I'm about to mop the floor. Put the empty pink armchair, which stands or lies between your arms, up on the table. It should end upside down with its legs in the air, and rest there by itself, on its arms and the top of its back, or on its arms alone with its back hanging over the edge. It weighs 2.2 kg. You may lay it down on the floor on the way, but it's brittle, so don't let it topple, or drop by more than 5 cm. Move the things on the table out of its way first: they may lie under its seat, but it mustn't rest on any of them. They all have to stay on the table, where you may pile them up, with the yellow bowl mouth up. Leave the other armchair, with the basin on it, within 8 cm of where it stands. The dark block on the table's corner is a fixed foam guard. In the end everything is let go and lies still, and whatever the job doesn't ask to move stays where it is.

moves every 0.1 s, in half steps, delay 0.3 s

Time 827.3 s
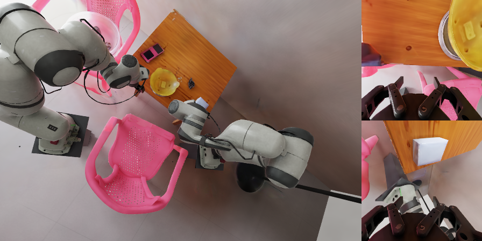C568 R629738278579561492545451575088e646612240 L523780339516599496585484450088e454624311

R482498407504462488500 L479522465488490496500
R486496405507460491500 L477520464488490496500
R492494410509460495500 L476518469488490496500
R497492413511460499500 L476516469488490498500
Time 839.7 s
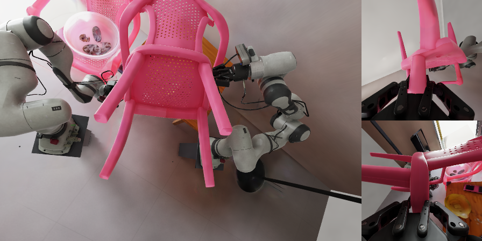C568 R589659323414550487518553583036e737679275 L512728325549413492582550472046e411696354

R568546605478512515490e507510485 L537512527476504511490e522492505
R570550602476514517490e505494481 L539512528476504511490e525488504
R573550591478514515490 L544512528476506511490
R574554587479514514490 L546512526476506511490
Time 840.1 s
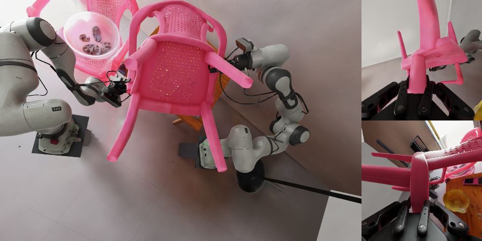C568 R602670340410539481515570570036e739682270 L520732333556418507577549459046e413697354

R574564587479514517490e502504497 L544514528477504513490
R574568584479514517490e500490500 L543512526479506514490
R565554569483512512490 L540508524481506511490
R556542558487510507490 L538504517485504509490
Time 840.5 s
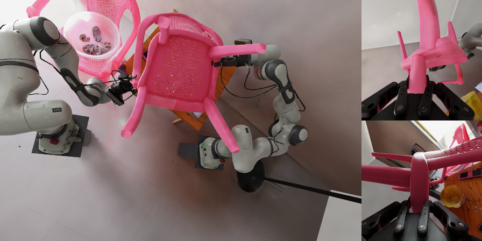C568 R616685355406526479511583555036e740685268 L528736341564426519570548447046e416694355

R541528548492510507490e497486508 L528502507491502505490
R532520540493510505490e498470503 L523500503493502505490
R519500528499510502490 L515494497
R511488522501508498490 L511492493
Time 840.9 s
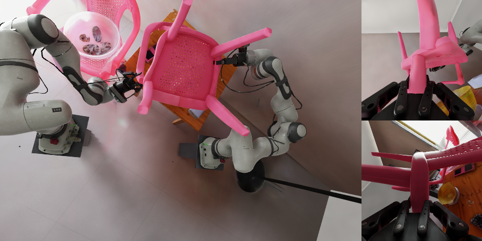C568 R627698365403515479505590543036e740687269 L534739347571434526565545439046e416691355

R508488519503508500490 L507494488
R508490519501508498490 L509494489
R508490519501508498490 L509494489
R508490519501508498490 L509494489
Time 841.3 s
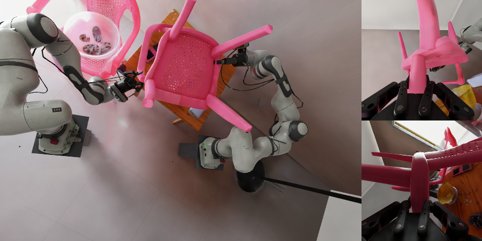C568 R629701367403513480504591541036e739684270 L535740348572436528564545437046e416690355

R508490519501508498490 L509494489
R508490519501508498490 L509494489
R508490519501508498490 L509494489
R508490519501508498490 L509494489
R508490519501508498490 L509494489
R508490519501508498490 L509494489
R508490519501508498490 L509494489
R509498520500504500490 L510500487502498501490
R511508524500502503490 L513504487
R511522524500500503490 L513518487502496501490
R510528523499500502490e492484519 L513526490500496500490
R508520516e493470509 L513526490
R506508512 L512518492
R506500512503506500490 L509508495
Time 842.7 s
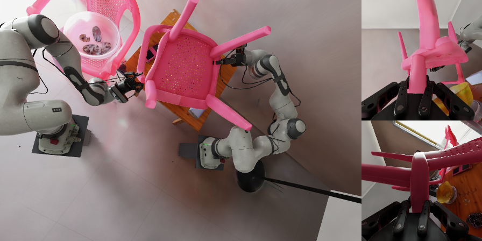C568 R630705368403511477501591541036e738686273 L536743348572438530564545438046e416692355

R507502511502506501490 L509506492
R507500511500506500490e499480494 L510504490e523498503
R508502512501506498490e498472496 L510504490e526496503
R508502512502506497540 L510500490503502500540
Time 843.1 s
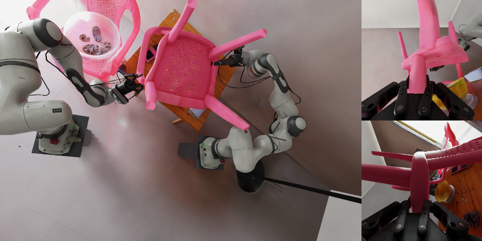C568 R630709369404511476500591541036e737683275 L536747348572438531565545439046e418697355

R508502512501506496540 L510502490502502501540
R510502513500508497540 L510500490502502501540
R517504524501510496540 L506510487499502504534
R521506525501510496535 L500508490499500502526
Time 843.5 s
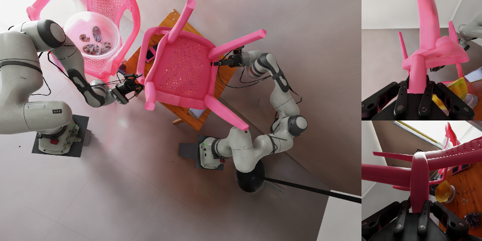C568 R629709368404510475499591541040e737681275 L536747348571437531566544439050e420696355

R513504510501504496525 L499504494500500500517
R502504507500504497516 L501502498502500501508
R502502507501502498508
hold
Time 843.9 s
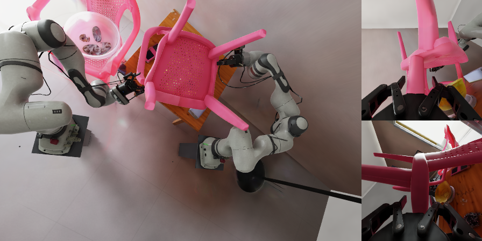C568 R630709369403511477500591541076e737681275 L537747347572437530565545439084e421696355

R503500502
hold
hold
hold
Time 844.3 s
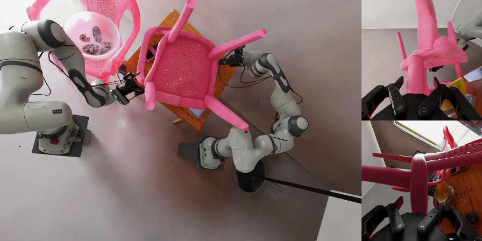C568 R630709370403512478502591541088e737680275 L537747347572437530565546439088e421696355

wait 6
R509500502 L492506497
R518498504 L487512494
R535496507 L473522489
R547494509 L466528485
R554494509 L460532483
R551494510 L460530486e504522498
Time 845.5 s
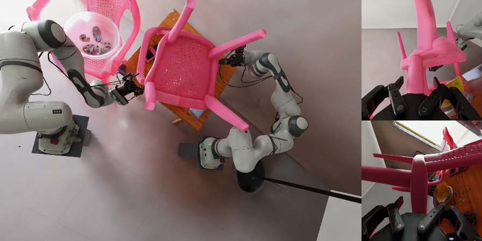C568 R633709371403512478502591541088e737680275 L536749346573438530564546439088e421697355

R536496506 L470522489e510514500
R525498504e498488499 L482516491
R509500502e498488499 L495506493
L496502499
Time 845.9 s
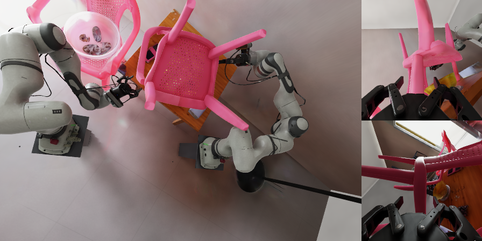C568 R643708373403512478502591542088e737680274 L528755343572438530565546439088e419700355

hold
hold
hold
hold
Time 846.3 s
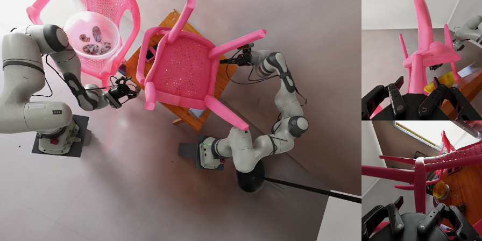C568 R645708373403512478502591541088e737679274 L527757342572438530565546439088e421701355

hold
hold
hold
hold
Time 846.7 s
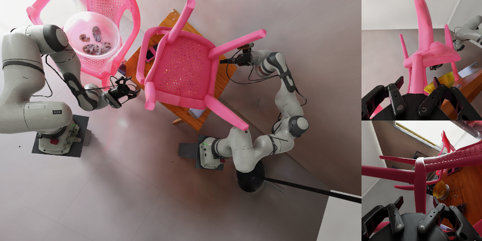C568 R645708373403512478502591541088e737679274 L526757342572438530565546439088e421701355

hold
hold
hold
hold
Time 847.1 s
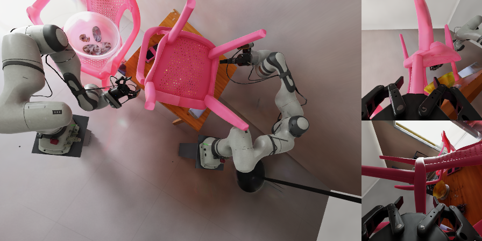C568 R645708373403512478502591541088e737679274 L526757342572438530565546439088e421701355

hold
hold
hold
hold
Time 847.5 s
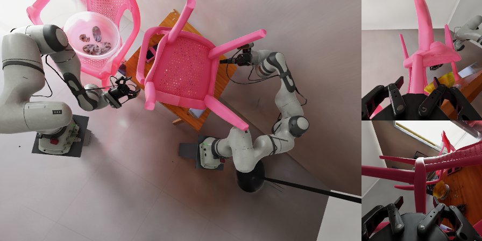C568 R645708373403512478502591541088e737679274 L526757342572438530565546439088e420701355

hold
hold
hold
hold
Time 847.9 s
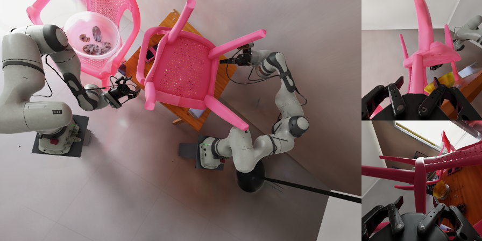C568 R645708373403512478502591541088e737679274 L526757342572438530565546439088e420701355

done
